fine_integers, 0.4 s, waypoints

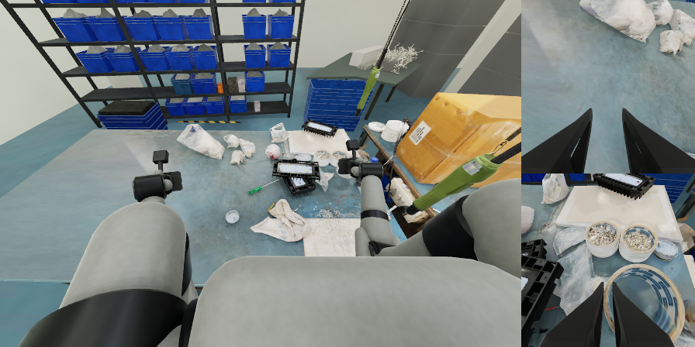R 649 -313 113, 80 5 -60, 7 -100 1, 10. L 500 399 162, 73 13 -67, 17 -99 0, 37. Base. Camera 64 61 647, 70 0 -72, 1 -100 0
64920,-31318,11269,-27838,-1052,-13995,1047,49981,39919,16153,-27980,-2393,-12391,3747,0,0,0

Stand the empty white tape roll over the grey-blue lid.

59111,-27101,12939,-27846,-1185,-13584,0,49991,39853,16145,-28092,-2347,-12505,3768,-2,0,-1
